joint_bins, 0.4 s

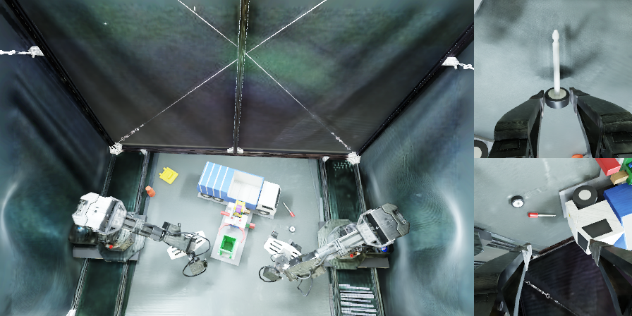R joints 25 -2 27 -32 86 -25, -6 -192 160, 61 -4 -79, 41 87 26, 63. L joints -11 7 37 9 54 42, -16 186 33, 14 9 -99, -52 86 1, 28. Camera -218 11 1257, 44 -2 -90, 3 -100 3

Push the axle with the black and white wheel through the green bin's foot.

128 128 128 128 128 128 255 128 128 127 128 128 128 0
